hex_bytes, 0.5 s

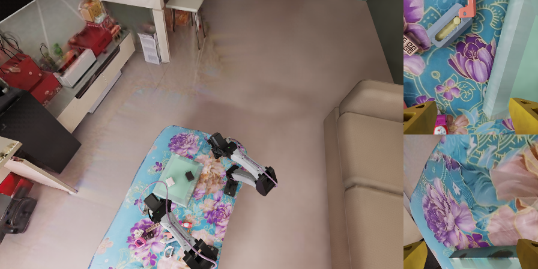R 70 1137 624, -30 80 51, 44 59 -68, 74. L -203 1141 240, -11 95 28, 14 -26 95, 63. Camera 1269, 0 84 54, 100 0 0

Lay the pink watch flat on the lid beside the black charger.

80080080080080080037DBBD2886AF7A37C227C402
